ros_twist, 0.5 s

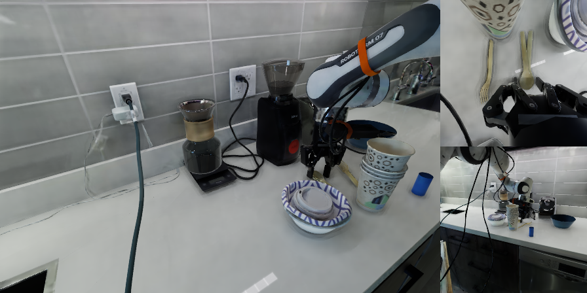R 644 137 15, -20 10 -97, -22 97 14, 55. Camera 85 400 429, 88 6 -47, 4 -100 -6

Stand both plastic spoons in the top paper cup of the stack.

twist: {linear: {x: 0.010, y: -0.004, z: 0.021}, angular: {x: 0.01, y: -0.02, z: -0.04}}
gripper: {position: 0.000}
